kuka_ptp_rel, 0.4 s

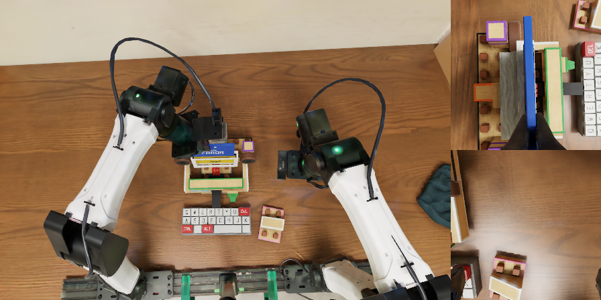R joints 13 78 69 -68 0 17, 264 -194 181, 20 4 -98, -9 -99 -6, 91. L joints -23 104 104 -79 28 67, 317 40 227, -3 -49 -87, -100 2 2, 5. Camera 48 -5 911, 35 0 -94, -4 -100 -1

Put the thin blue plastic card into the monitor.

R: GRIP(92.2)
L: PTP_REL {A1 -0.06, A2 -2.50, A3 -3.01, A4 2.02, A5 0.02, A6 -0.06}
L: GRIP(0.0)
